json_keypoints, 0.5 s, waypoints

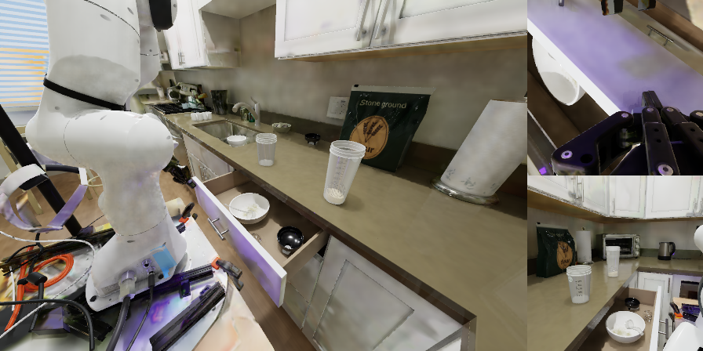R 188 262 435, 39 -57 -72, -28 67 -68, 1. Camera 35 -418 855, 55 66 -51, 77 -64 0
{"arm": {"points": [141.6, 331.3, 521.8, 190.9, 255.2, 442.6, 185.0, 269.7, 427.9]}}

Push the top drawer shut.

{"arm": {"points": [211.6, 324.7, 481.7, 286.0, 251.0, 422.2, 281.1, 263.1, 405.0]}}
